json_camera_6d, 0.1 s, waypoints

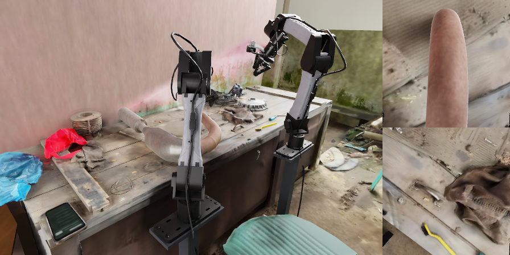R 307 -274 1206, -48 69 54, 17 -53 83, 94. L 43 -86 1128, 3 62 78, 90 -35 24, 93. Camera 519, 0 -92 -38
{"right": {"position": [0.307, -0.274, 1.206], "rotation": [-0.861, -0.490, -0.135, 0.174, -0.534, 0.828], "gripper": 0.094}, "left": {"position": [0.043, -0.086, 1.128], "rotation": [-0.425, -0.702, 0.572, 0.904, -0.351, 0.242], "gripper": 0.093}}

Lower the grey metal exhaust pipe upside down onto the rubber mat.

{"right": {"position": [0.307, -0.273, 1.205], "rotation": [-0.862, -0.487, -0.140, 0.166, -0.532, 0.830], "gripper": 0.093}, "left": {"position": [0.041, -0.096, 1.117], "rotation": [-0.423, -0.707, 0.566, 0.905, -0.358, 0.230], "gripper": 0.094}}
